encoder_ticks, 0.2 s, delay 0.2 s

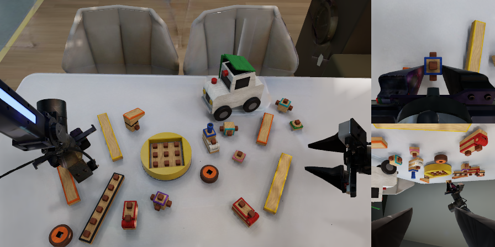R joints -38 124 57 -40 -64 -111, 313 -294 177, 43 80 -43, -88 48 1, 61. L joints 1 140 73 7 -3 154, 484 294 55, 45 8 -89, 47 -87 16, 31. Camera 5 27 702, 64 -7 -76, -11 -99 0
1617,3456,2700,1592,1316,782,61,2063,3644,2874,2122,2009,3798,31

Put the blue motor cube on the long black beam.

1617,3456,2700,1592,1316,782,63,2092,3571,2764,2185,2076,3610,1
